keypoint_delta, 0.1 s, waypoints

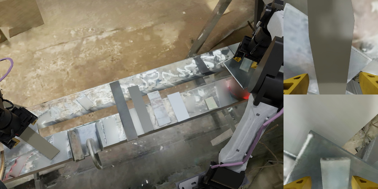R 374 782 449, -1 100 0, 89 1 -46, 46. L -372 773 194, 0 100 1, 55 -1 84, 60. Camera 804, 0 92 38, 100 0 0

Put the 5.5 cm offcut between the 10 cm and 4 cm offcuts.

R504523495502499495494499498 L502520496500500492505499500
